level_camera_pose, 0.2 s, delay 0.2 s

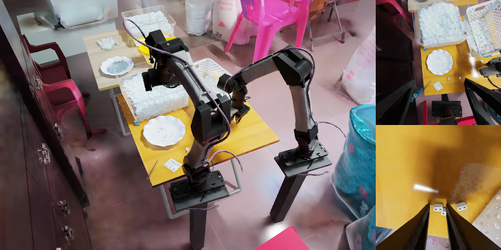R 217 973 968, 1 100 0, -69 1 72, 29. L -97 672 845, -16 88 45, 95 1 31, 90. Camera 991, 0 72 69, 100 1 0
R554743492501600500431501572029 L476668461484588545595501531090

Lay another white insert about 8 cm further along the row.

R554745492501600500431501572029
